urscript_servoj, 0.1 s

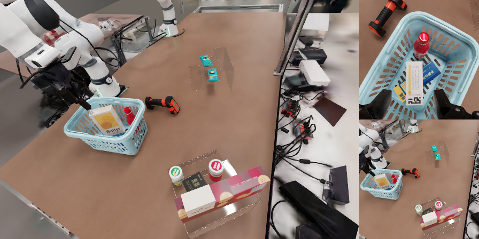R joints -4 -43 -48 -152 -19 123 -73, 269 -275 258, 22 12 -97, 64 -77 5, 64. Camera 841 -541 643, -36 56 -75, 91 41 -13
servoj([-0.0778, -0.7584, -0.8395, -2.6535, -0.3384, 2.1443, -1.2803])
rq_move(0)

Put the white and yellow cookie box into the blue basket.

servoj([-0.0973, -0.7818, -0.8183, -2.6666, -0.3429, 2.1167, -1.2694])
